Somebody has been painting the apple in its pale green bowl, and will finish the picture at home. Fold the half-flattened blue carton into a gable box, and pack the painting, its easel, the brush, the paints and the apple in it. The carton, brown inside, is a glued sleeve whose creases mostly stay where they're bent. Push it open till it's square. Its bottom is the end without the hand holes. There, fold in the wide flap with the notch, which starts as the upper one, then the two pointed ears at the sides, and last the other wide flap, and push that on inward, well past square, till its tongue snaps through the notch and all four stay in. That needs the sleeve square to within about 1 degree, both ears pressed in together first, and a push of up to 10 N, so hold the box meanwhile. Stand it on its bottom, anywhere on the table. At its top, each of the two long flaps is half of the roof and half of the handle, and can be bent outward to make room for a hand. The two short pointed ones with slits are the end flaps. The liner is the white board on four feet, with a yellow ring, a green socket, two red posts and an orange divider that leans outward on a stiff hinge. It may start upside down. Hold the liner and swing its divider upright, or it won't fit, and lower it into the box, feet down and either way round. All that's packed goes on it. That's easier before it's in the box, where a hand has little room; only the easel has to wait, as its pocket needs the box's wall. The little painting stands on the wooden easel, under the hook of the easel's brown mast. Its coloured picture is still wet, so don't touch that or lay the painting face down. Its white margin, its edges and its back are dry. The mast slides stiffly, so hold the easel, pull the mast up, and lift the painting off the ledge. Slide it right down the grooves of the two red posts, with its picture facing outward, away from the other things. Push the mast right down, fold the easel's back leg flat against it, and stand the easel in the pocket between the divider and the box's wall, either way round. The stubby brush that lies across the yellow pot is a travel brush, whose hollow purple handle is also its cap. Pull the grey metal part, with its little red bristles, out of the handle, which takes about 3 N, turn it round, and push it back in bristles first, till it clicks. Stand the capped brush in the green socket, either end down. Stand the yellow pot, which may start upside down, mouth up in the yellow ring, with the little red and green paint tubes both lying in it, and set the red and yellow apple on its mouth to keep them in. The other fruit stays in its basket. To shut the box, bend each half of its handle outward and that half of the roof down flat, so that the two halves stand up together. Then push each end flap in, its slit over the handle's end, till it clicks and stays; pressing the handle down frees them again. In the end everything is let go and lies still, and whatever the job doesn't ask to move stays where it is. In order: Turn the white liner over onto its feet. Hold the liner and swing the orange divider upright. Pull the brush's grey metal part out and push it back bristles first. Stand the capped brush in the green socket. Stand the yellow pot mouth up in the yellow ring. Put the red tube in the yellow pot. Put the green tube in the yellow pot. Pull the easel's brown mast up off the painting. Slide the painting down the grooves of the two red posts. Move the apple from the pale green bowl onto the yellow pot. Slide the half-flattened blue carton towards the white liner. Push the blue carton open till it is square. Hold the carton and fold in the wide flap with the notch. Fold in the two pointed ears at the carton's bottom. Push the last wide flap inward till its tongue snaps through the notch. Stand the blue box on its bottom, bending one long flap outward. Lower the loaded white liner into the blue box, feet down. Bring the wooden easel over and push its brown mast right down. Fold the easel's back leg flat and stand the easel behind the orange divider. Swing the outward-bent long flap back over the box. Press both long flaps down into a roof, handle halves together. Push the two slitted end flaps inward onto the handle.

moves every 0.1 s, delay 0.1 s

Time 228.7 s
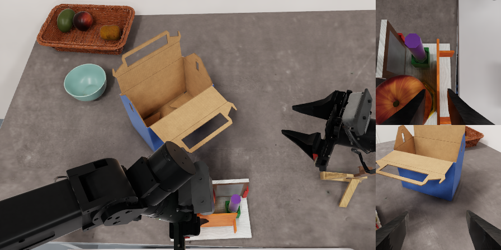C559 R544625331420539546550501586059 L501645289553585502504500400022

L504509499
L502507499
L500504499499499500478
L499502499499499500478
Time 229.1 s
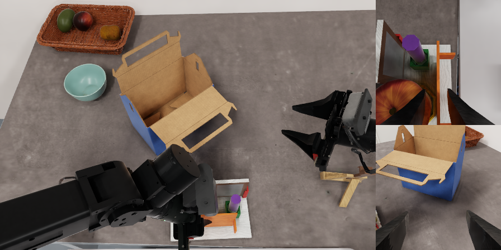C559 R544625331420539546550501586059 L502647289553585502504500400010

L499502499499500501491
L499502500
L499502500
L499502499
L499502499
L499502500
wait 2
L499479499
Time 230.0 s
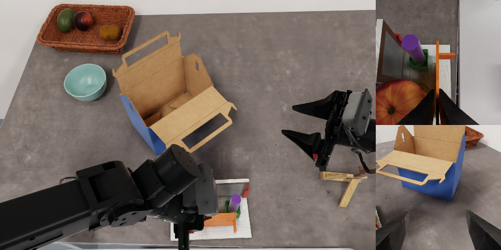C559 R544625331420539546550501586059 L502647289553585502504500400003

L499458499
L500443499
L504436500502500496498
L503438501501499497498
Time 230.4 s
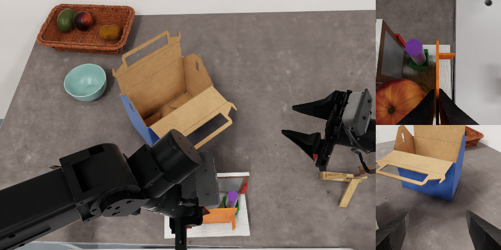C559 R544625331420539546550501586059 L501631289551586502504500400003

L501440503
L501445514501494498498
L500448523501490498498
L500455536502484499498
